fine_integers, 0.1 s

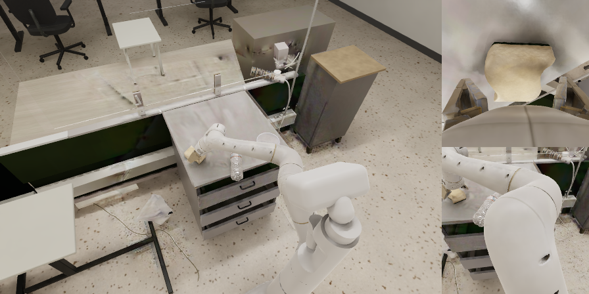R 723 281 27, 38 35 -86, -66 76 1, 119. Camera -174 435 1138, 62 -21 -76, -32 -95 0
72304,28125,2730,-9124,24587,2721,11915

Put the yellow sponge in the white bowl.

72263,28357,2160,-9186,24578,2710,11966
